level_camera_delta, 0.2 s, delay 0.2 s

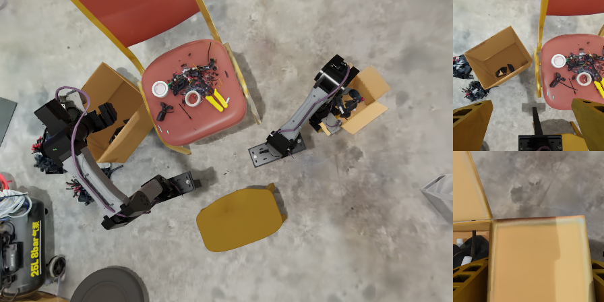R 237 1432 213, 36 84 -40, -79 6 -61, 73. L -561 886 174, -17 87 47, 94 0 35, 94. Camera 1659, -16 99 6, 99 16 0

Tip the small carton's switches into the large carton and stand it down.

R500487501496498499489
